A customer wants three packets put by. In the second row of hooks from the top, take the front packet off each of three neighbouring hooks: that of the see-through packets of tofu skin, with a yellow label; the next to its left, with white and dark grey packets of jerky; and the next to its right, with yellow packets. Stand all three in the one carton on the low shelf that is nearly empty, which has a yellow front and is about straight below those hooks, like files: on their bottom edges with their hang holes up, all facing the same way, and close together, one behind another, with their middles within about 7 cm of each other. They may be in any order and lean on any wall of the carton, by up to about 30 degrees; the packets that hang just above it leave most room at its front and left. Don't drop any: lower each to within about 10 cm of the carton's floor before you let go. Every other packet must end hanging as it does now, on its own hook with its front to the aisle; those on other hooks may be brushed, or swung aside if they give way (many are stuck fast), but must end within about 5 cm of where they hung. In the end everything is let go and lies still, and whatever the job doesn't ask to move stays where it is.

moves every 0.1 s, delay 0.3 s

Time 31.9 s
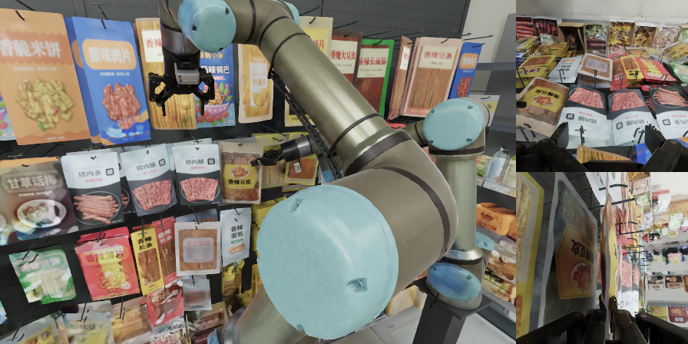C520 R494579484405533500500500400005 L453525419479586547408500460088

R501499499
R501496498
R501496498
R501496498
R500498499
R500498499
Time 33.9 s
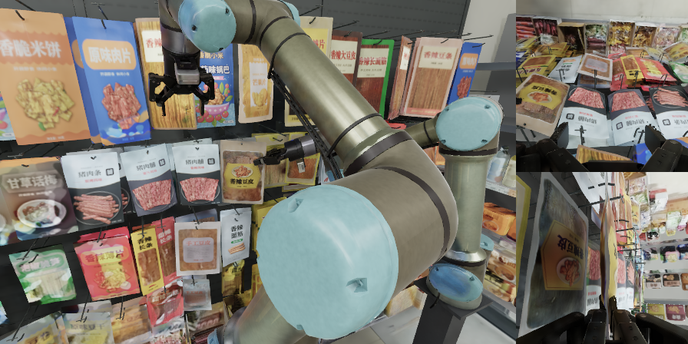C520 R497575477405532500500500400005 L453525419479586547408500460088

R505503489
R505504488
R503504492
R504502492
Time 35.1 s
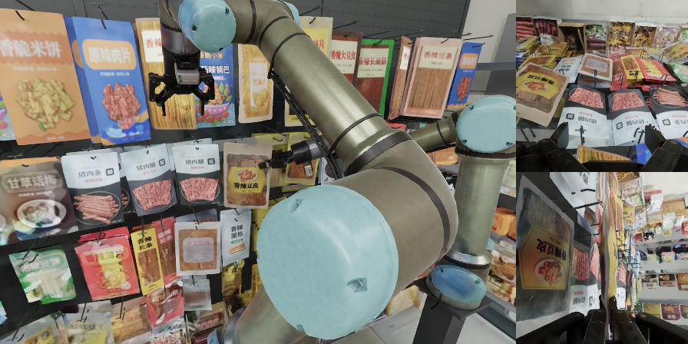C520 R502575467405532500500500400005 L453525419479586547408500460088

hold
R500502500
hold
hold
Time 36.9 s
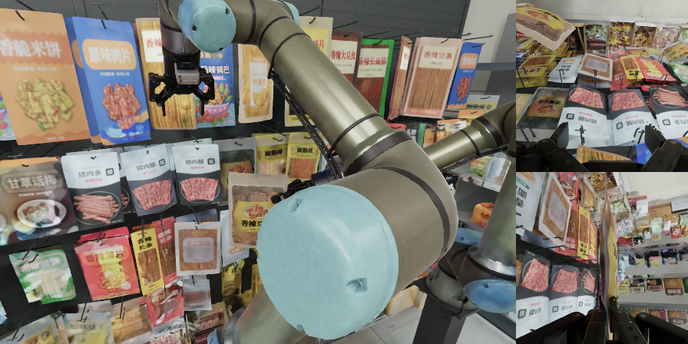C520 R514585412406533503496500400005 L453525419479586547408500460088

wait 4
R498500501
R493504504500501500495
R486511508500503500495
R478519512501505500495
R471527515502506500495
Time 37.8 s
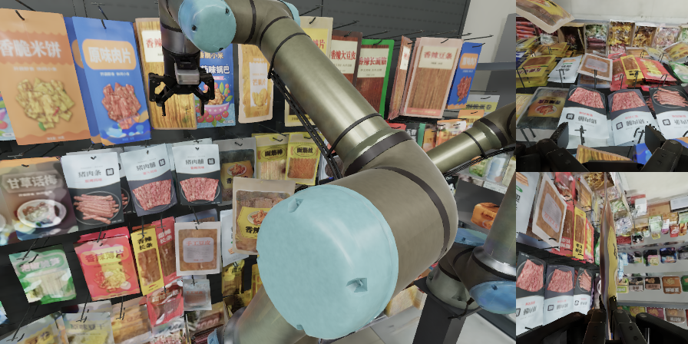C520 R514585411405532504496500400005 L453525419479586547408500460088

R466535517502506500495
R463544520502507500495
R461553520502508500495
R462563521503510500495
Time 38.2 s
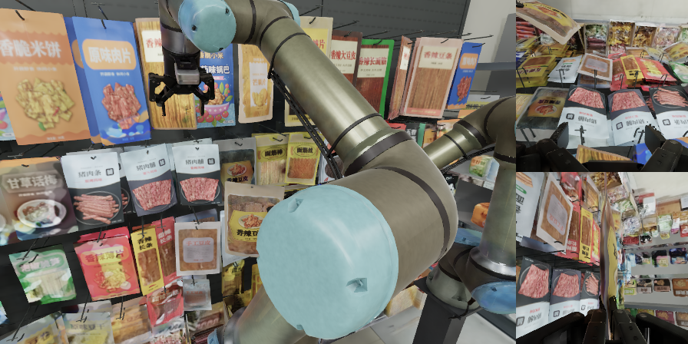C520 R505594416406532511489502401005 L453525419479586547408500460088

R465572520503510500495
R470582519503511500495
R476589518503511500495
R485596516503512501495
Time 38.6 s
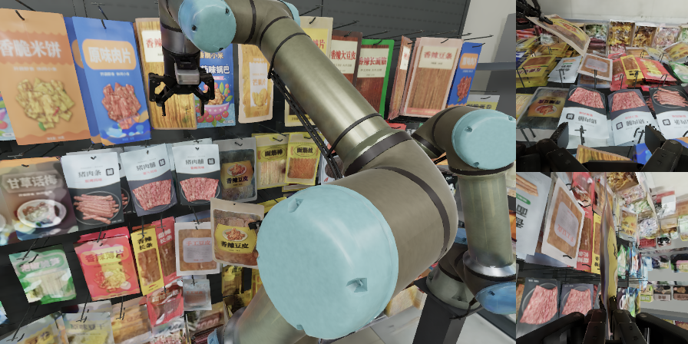C520 R493611423407531521480505402005 L453525419479586547408500460088

R495601514503512501495
R506605511503512501495
R517607509503512501495
R528607508503511501495
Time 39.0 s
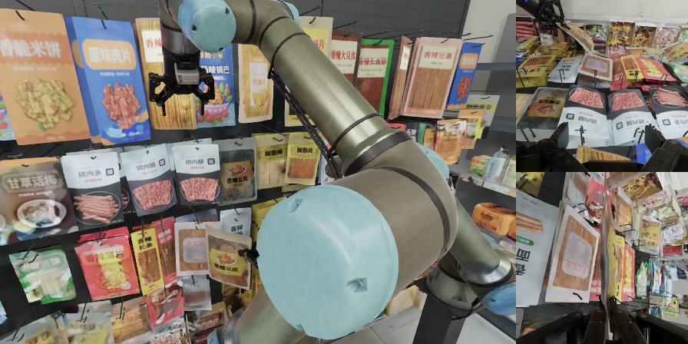C520 R485648430411528537464508407005 L453525419479586547408500460088

R538604507503511501495
R547598506503511501495
R553592505502510501495
R558584504502509501495
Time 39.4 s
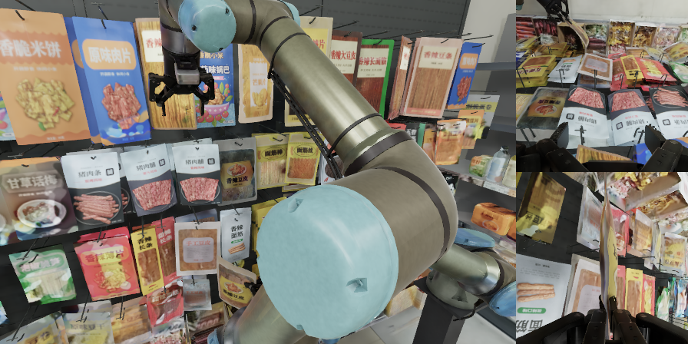C520 R493685433417525550451511413005 L453525419479586547408500460088

R559575504502508501495
R558564503502508501495
R553553503502507501495
R546542502501505501495
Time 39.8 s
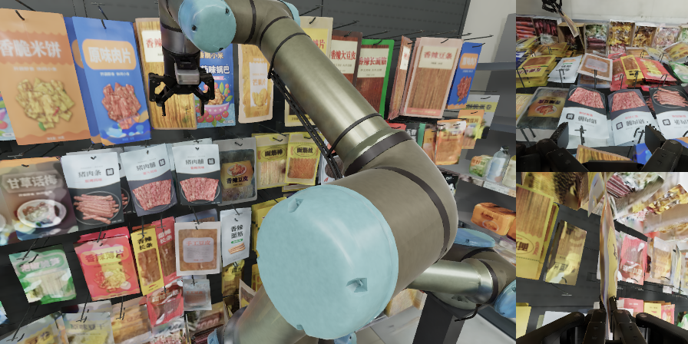C520 R510712435423523559442512420005 L453525419479586547408500460088

R535530502501504501495
R522518501
R510508500
R503503500
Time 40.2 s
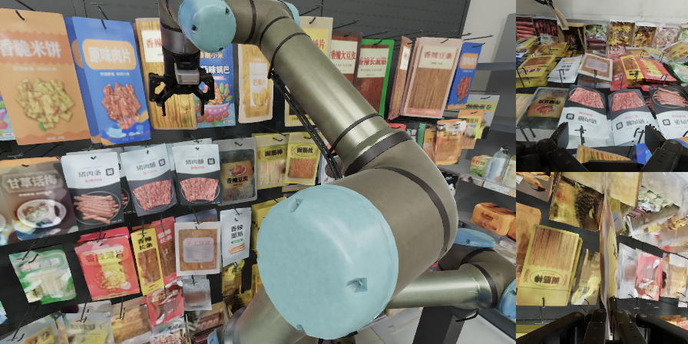C520 R530732436428520566435513425005 L453525419479586547408500460088

R501502500
hold
hold
hold
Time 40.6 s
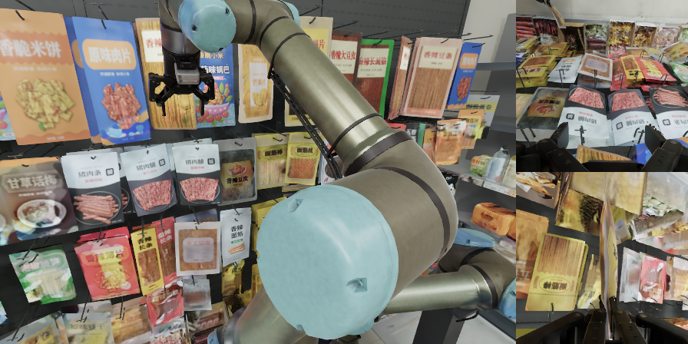C520 R532734436428520567434513426005 L453525419479586547408500460088

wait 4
R495502503
R482508511500503500495
R464515524500507499495
R449519536500511499495
R439518547500512500495
R435514552500513500495
R437507555500513500495
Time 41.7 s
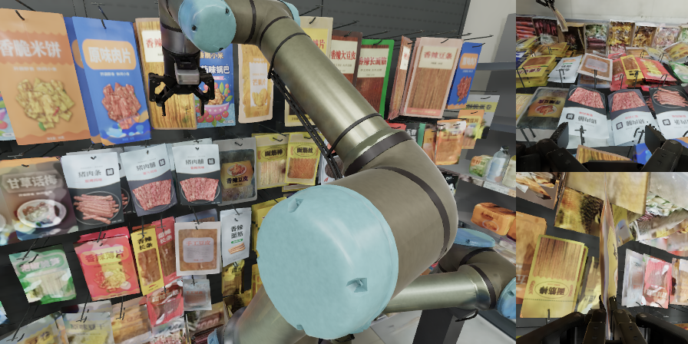C520 R524737442432520570431513429005 L453525419479586547408500460088

R444501551500512500495
R457497543500509500495
R473496528500506500495
R489498513
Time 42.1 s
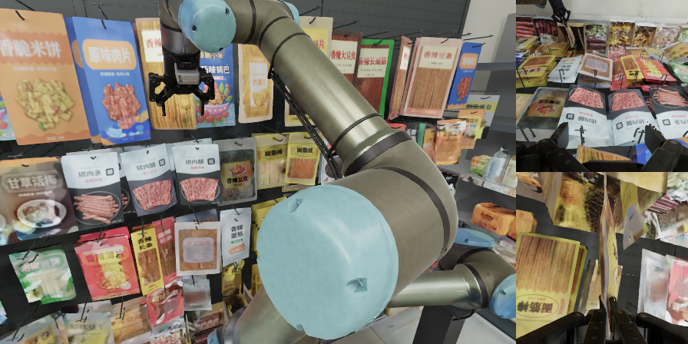C520 R501741460444520580420513441005 L453525419479586547408500460088

R497500504
hold
hold
hold
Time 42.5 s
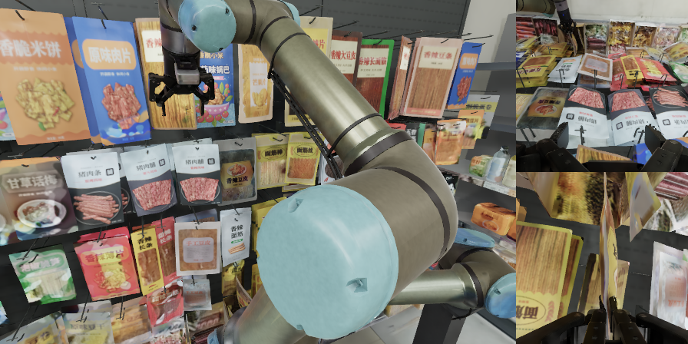C520 R492740469449520584416513447005 L453525419479586547408500460088

hold
R499506501
R498521503499500499495
R496542506498500498495
R497561508496501497495
R500570508496501497495
R505571508495501497495
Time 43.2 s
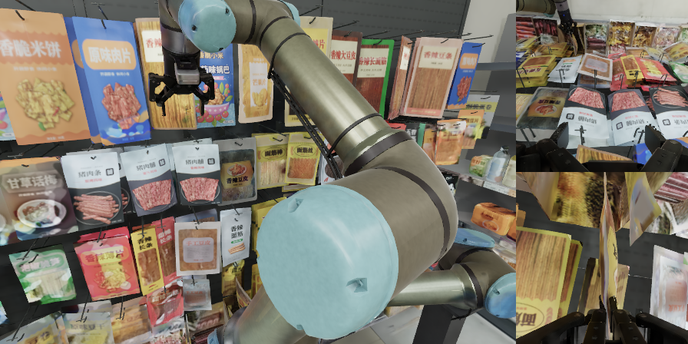C520 R491747470450521584417513447005 L453525419479586547408500460088

R509565507496501498495
R510553505496501498495
R508534502
R504515501
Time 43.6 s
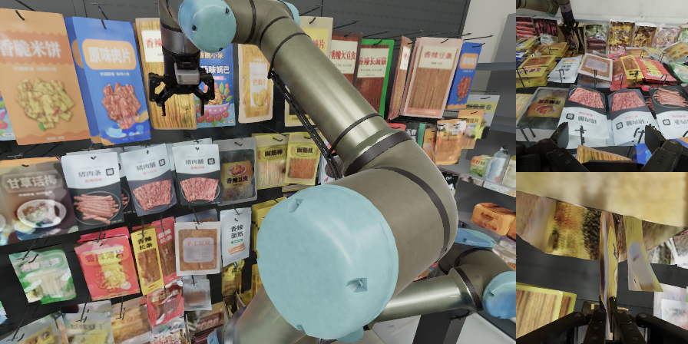C520 R492769473452527583416514447005 L453525419479586547408500460088

R500503501
R499500500
hold
hold
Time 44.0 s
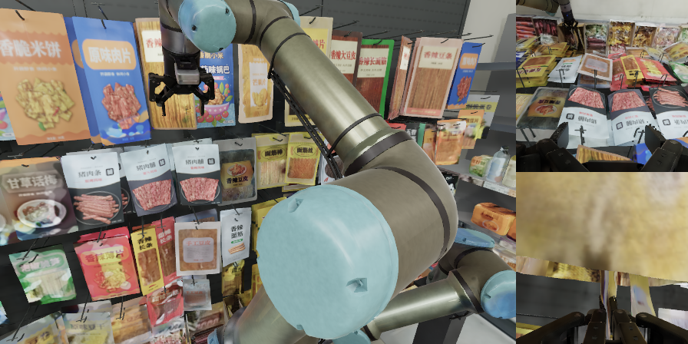C520 R494780474453530583416513447005 L453525419479586547408500460088

hold
R494504500499500499495
R481514499496500498495
R471520498494501496495
R474518496495501497495
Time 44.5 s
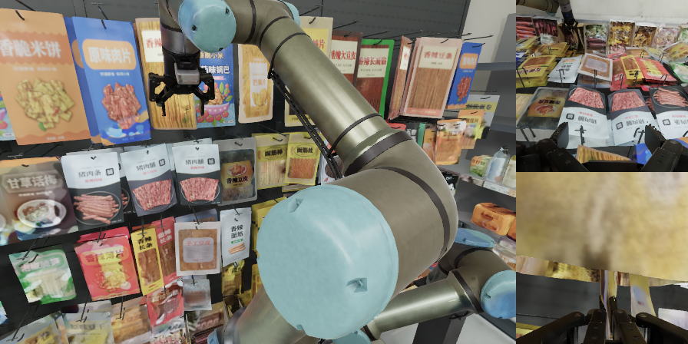C520 R493780474453530583416513447005 L453525419479586547408500460088

R487509497498501498495
R497503499
hold
hold
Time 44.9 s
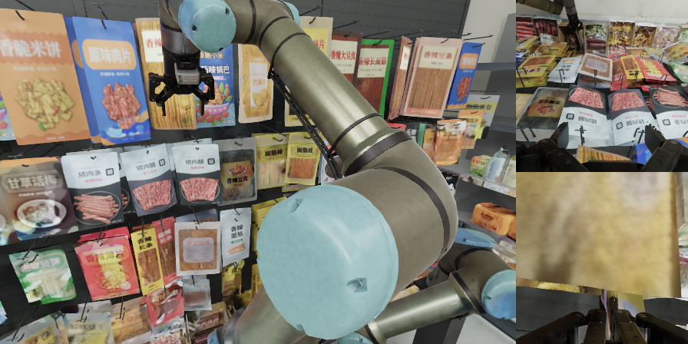C520 R485786473455536581416514447005 L453525419479586547408500460088

hold
hold
R500500500500500500514
R500500500500500500513
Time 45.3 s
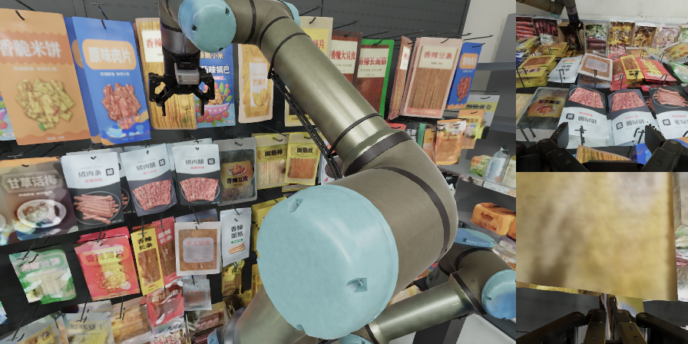C520 R485786473455536581416514447005 L453525419479586547408500460088

R500500500500500500513
hold
hold
hold
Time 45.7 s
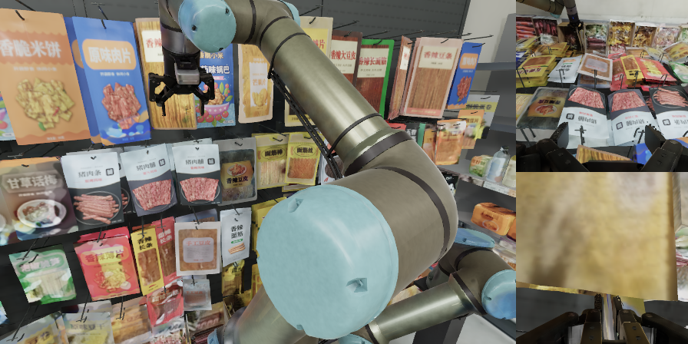C520 R485786473455536581416514447016 L453525419479586547408500460088

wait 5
R505491490
R510482479
R513473470
R511471471
R512469472499499501500
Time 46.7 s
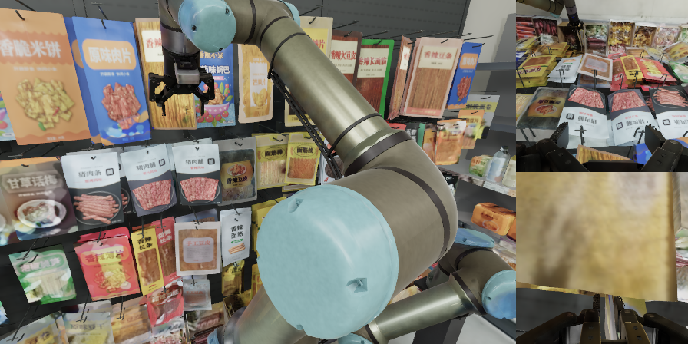C520 R487785470455537581416514447018 L453525419479586547408500460088

R512464473498497502500
R514452476496493505500
R515443478495490507500
R516436480494489508508
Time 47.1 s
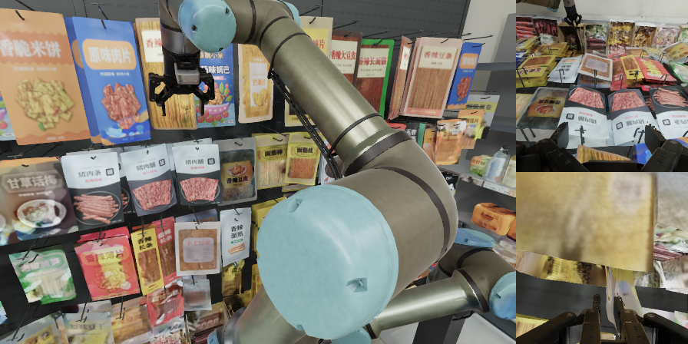C520 R492776461454537581416514447018 L453525419479586547408500460088

R515436481494489507508
R509459488496493505508
R502481495499497503500
R498498500
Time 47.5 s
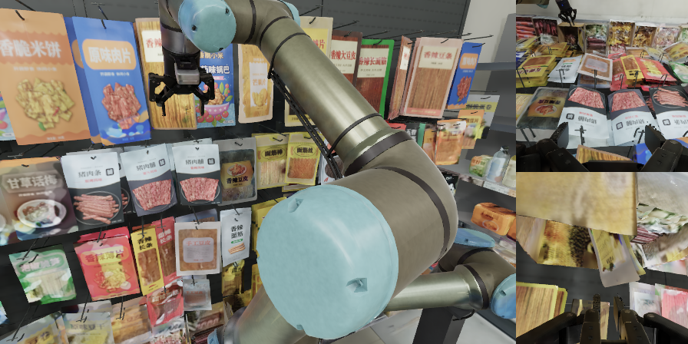C520 R498757453443538573423504437021 L453525419479586547408500460088

hold
hold
hold
hold
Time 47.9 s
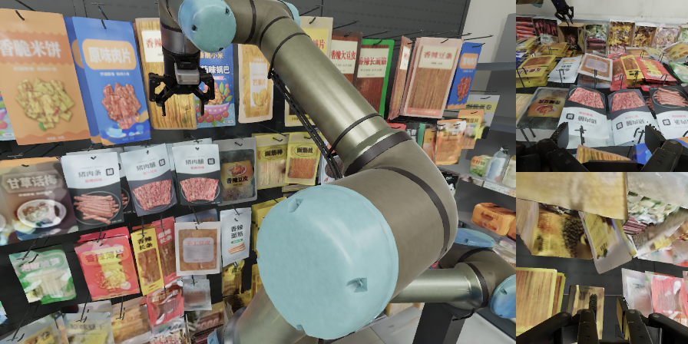C520 R500749451438537569425500434026 L453525419479586547408500460088

R497475498500497500500
R494451497500494501500
R492431497501492502500
R491431498501492502500
R492432498502492502505
R491431498501492502505
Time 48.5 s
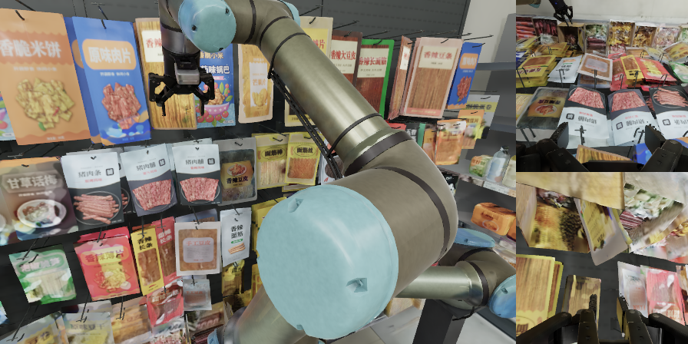C520 R498736449434537566429500429026 L453525419479586547408500460088

R491432498501492502507
R491431497501492502500
R492431497501492502500
R492431497501492502500
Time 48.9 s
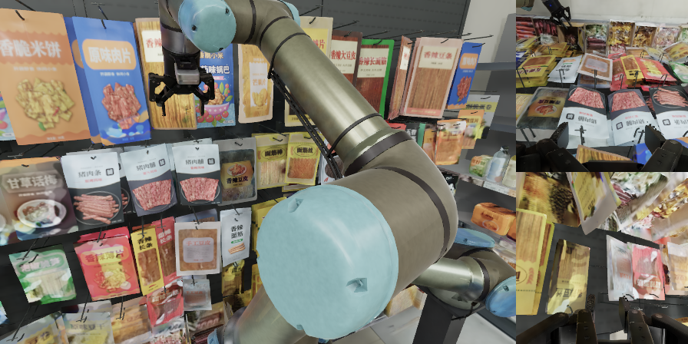C520 R496715448428534560436499423031 L453525419479586547408500460088

R492431498501492502500
R492432498502492502500
R492431497501492502505
R492431497501492502505
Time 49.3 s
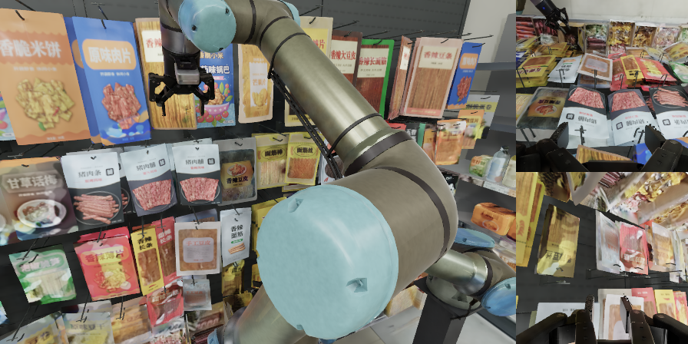C520 R493688447421532552445499416033 L453525419479586547408500460088

R492431497501492502507
R493432498502492502500
R492432500501492501500
R492432503501492501500
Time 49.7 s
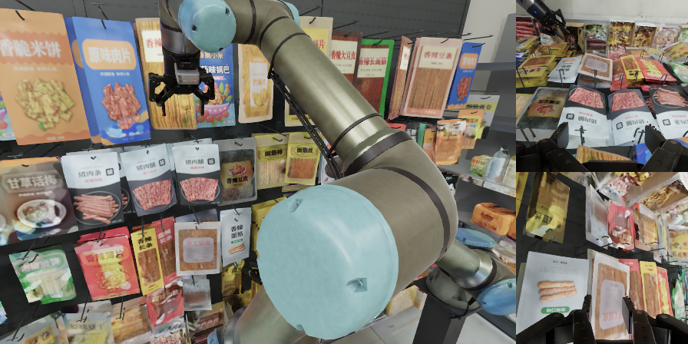C520 R490663446415529544454499411038 L453525419479586547408500460088

R491432507501492502500
R491433509501492502500
R490434513501494501500
R490434516500496500500
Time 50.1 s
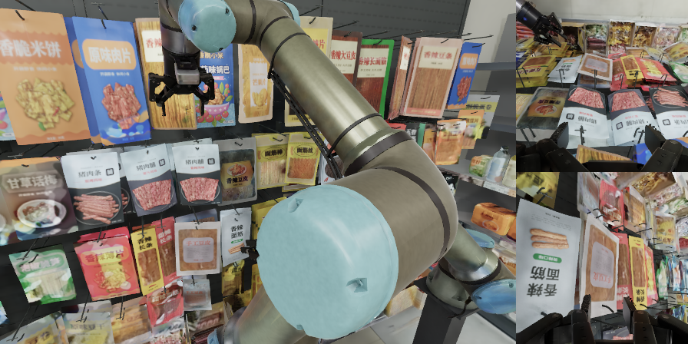C520 R488642446411528536462500407040 L453525419479586547408500460088

R489435521
R488435523500498501500
R488437526501497501500
R488438528500497501500
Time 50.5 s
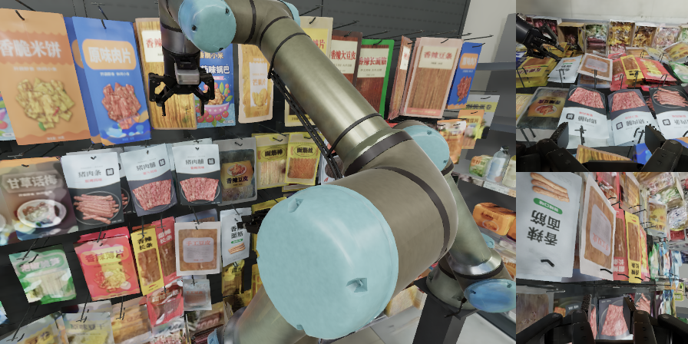C520 R484616451408527530469500405040 L453525419479586547408500460088

R488439530500497500500
R487439530
R487439530501497500500
R488439530
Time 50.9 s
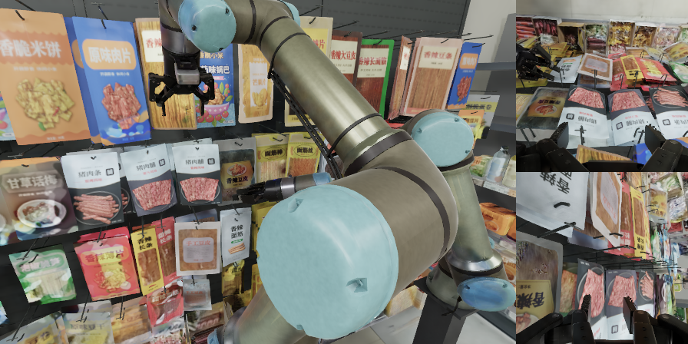C520 R479595461407526527472499404040 L453525419479586547408500460088

R493460519
R497481508
hold
hold
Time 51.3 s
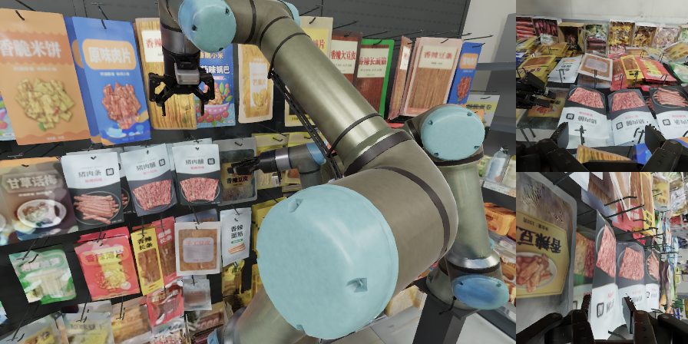C520 R475574471407526524475500403040 L453525419479586547408500460088

hold
R495501503
R489503504
R485505506
R486505505
R487505505
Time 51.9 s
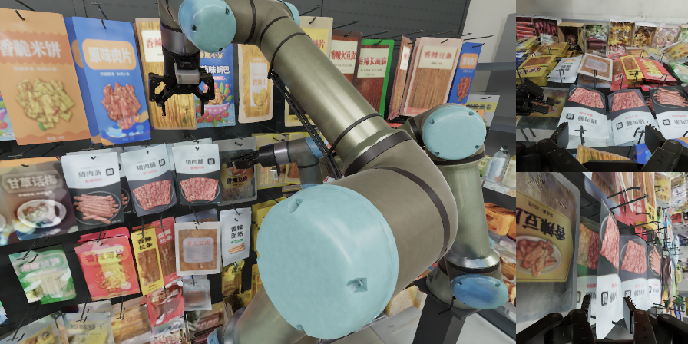C520 R473574471406526525475500403040 L453525419479586547408500460088

R486505505
R485505506
R486505505
R486505505
